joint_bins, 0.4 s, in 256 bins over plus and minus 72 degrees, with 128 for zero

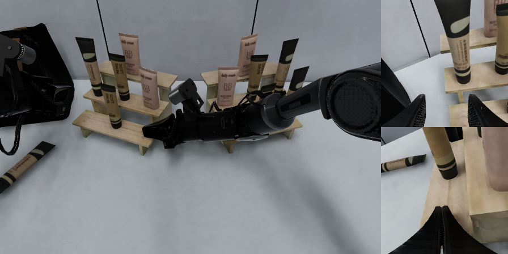R joints 24 145 -89 -75 -53 56, 435 68 54, 17 94 -29, 91 -26 -31, 0. L joints 0 105 -45 30 -33 -6, 460 241 147, 86 -29 -41, -39 -91 -17, 38. Camera 29 -13 439, 74 -2 -68, -1 -100 1

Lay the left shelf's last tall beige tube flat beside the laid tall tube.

128 128 128 128 128 128 0 134 143 123 139 99 116 97
